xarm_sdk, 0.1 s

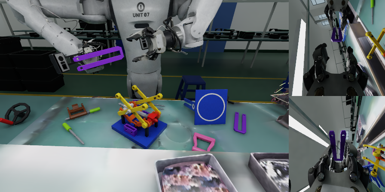R 411 -148 282, 90 40 20, 11 22 -97, 40. L 374 -21 308, 41 -90 -17, 9 22 -97, 58. Camera 844 18 394, -87 0 -49, 0 100 0
right.set_servo_cartesian([411.4, -147.7, 281.9, -78.5, 8.9, -64.3])
right.set_gripper_position(286)
left.set_servo_cartesian([374.1, -20.9, 308.1, -99.8, 9.7, -156.9])
left.set_gripper_position(409)

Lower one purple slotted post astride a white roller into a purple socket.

right.set_servo_cartesian([411.4, -147.7, 281.9, -78.4, 8.9, -64.4])
right.set_gripper_position(0)
left.set_servo_cartesian([365.5, -23.0, 303.6, -99.4, 11.1, -156.6])
left.set_gripper_position(413)
